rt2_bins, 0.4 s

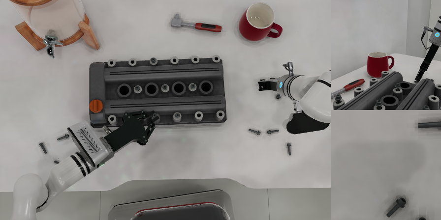R 400 -302 27, 35 2 -94, -6 100 0, 22. L 316 28 113, 49 -81 -32, -86 -52 1, 12. Camera 160 12 972, 20 -2 -98, -10 -99 0

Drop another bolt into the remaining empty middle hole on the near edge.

0 124 127 123 128 128 128 162 127 129 125 128 128 128 255
